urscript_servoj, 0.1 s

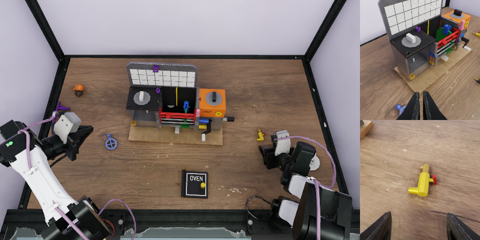R joints -21 66 5 21 -27 -20, 268 -314 38, 80 20 -57, 24 -97 -1, 51. L joints 41 59 58 -81 67 80, 213 288 267, 66 -65 -37, -70 -72 0, 3. Camera -178 25 979, 51 -1 -86, 0 -100 1
servoj([-0.3601, 1.1590, 0.0893, 0.3717, -0.4774, -0.3539]) # right
rq_move(121) # right
servoj([0.7144, 1.0268, 1.0141, -1.4071, 1.1704, 1.4002]) # left
rq_move(248) # left

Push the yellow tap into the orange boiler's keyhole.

servoj([-0.3409, 1.1824, 0.0856, 0.4184, -0.4539, -0.3317]) # right
rq_move(119) # right
rq_move(250) # left
